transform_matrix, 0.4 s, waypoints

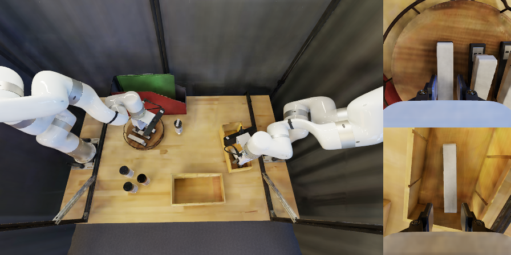R -99 -331 87, 0 1 -100, 35 -94 -1, 39. L 136 201 55, 0 1 -100, -87 50 1, 30. Camera -328 -60 1002, 43 -1 -90, -4 -100 0
right matrix: 0.935 0.354 -0.003 -0.099 0.354 -0.935 0.008 -0.331 0.000 -0.009 -1.000 0.087; gripper: 0.039
left matrix: -0.499 -0.866 0.001 0.136 -0.866 0.499 0.015 0.201 -0.014 0.006 -1.000 0.055; gripper: 0.030

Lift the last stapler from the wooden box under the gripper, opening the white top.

right matrix: 0.931 0.364 0.005 -0.102 0.364 -0.931 0.005 -0.335 0.006 -0.002 -1.000 0.058; gripper: 0.033
left matrix: -0.498 -0.867 -0.001 0.135 -0.867 0.498 0.004 0.198 -0.003 0.003 -1.000 0.131
